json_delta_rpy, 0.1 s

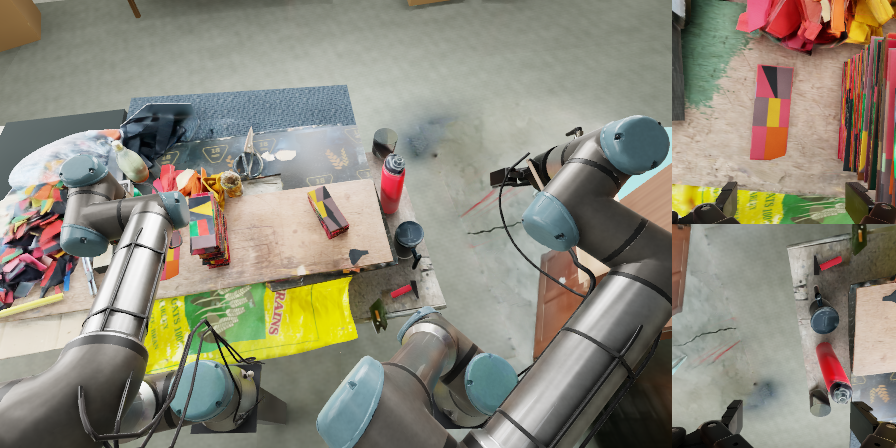R 371 -366 424, 46 0 -89, 1 100 1, 88. L 364 512 186, -1 0 -100, 23 -97 0, 87. Camera -83 24 1046, 50 -1 -86, -2 -100 0

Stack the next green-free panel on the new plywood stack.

{"left": {"position": {"x": 7.7, "y": -28.4, "z": 1.2}, "rotation": {"roll": 0.0, "pitch": 0.0, "yaw": 0.9}, "grip": 1.00}}
